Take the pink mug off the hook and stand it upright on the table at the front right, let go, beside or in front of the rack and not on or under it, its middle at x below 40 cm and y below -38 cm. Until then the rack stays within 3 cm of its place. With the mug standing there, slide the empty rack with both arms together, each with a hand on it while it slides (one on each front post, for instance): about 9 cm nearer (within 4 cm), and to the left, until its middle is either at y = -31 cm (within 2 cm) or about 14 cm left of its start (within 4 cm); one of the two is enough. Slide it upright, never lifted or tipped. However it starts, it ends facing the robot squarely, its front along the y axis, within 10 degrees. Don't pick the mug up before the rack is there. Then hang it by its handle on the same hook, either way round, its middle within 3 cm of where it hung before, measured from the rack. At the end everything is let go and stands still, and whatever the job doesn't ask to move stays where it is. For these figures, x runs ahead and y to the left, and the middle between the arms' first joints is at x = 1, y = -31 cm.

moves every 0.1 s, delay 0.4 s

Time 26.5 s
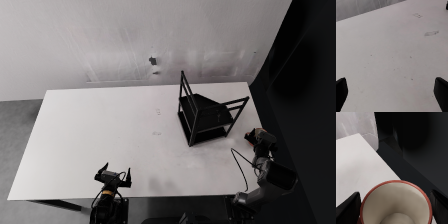C558 R620738367540539583589505454080 L438730320509538592597518483100

R495500500
R495500500
R495500500
R496500500
R498499500
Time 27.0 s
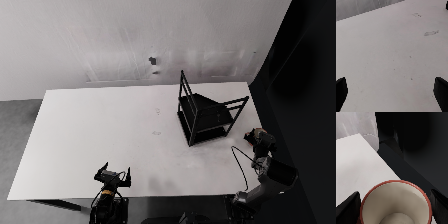C558 R621739367540537584589504455080 L438730320509538592597518483100

hold
hold
hold
R499500500 L505500502499502499500
R499501500 L510499504498504498500
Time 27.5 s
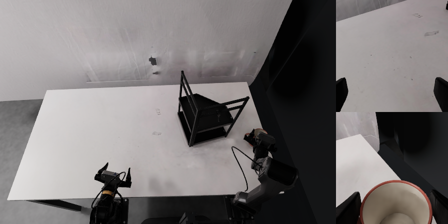C558 R620739367540536584590504456080 L438730320509538592597518483100

R500502500 L521498511496508496500
R500503500 L533496517494512493500
R500502500500500500520 L544493524494514491500
R499501499500500500520 L549491530494513490500
R498496497499499500516 L556493534495511490500
R496492496 L561496536496510489500
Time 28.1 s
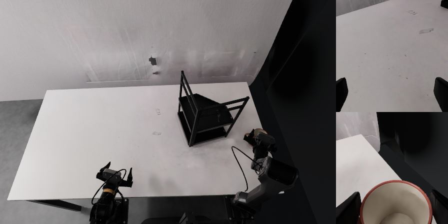C558 R620739367540536585590503456080 L442732321514543589596515478100

R488487497498493500500 L566499536497507490500
R482486497497489499500 L571501536498506490500
R470490499495481498500 L573502534500503493500
R462494501493476498500 L574503532501500495500
R454501502491471498500 L574504527501497497470
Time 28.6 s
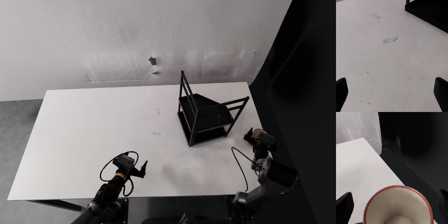C558 R619736367539533586591503458099 L463732332536549579591501458100

R451504503490469499500 L572504524502494499470
R452506504490469499461 L572505520502492501482
R453508504489469499461 L572506517502491503500
R458510502489472499474 L568507513501491503500
R462513501488474499492 L563508510501491504500
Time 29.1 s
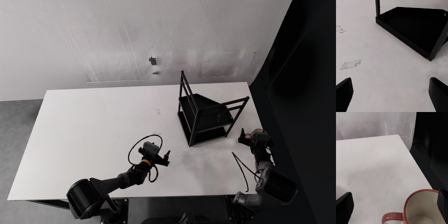C558 R603732367511537592599498489099 L493735345543549576589493455080

R472512500490480500500 L547508506500493503500
R481509500493486500500 L533507504500495503500
R491505501496493500500 L516505502500497502500
R498502502 L507504501
R502500503 L503502500
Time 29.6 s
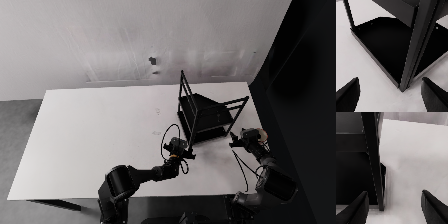C558 R584735366473549583595498532061 L521737353533548581593496464070

R504499504 L503502499
R504499504 L503501499
R504499503 L502501499
R504500502 L502501499
R503501501
